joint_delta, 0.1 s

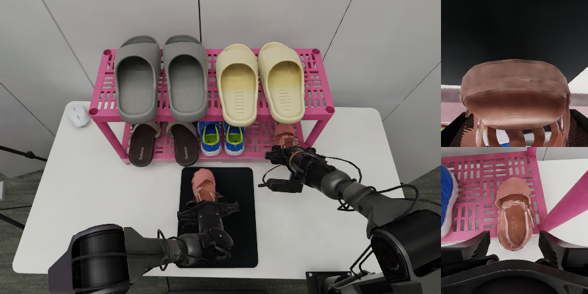R joints 21 96 -45 -56 17 -104, 374 -220 117, 60 -4 -80, -7 -100 -1, 71. L joints -75 114 -56 63 52 49, 240 28 82, 70 11 -71, -16 99 0, 58. Camera 2 -3 866, 46 -1 -89, 0 -100 1

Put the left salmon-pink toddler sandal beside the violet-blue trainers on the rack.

R494405550556531482501 L500500500500500500460
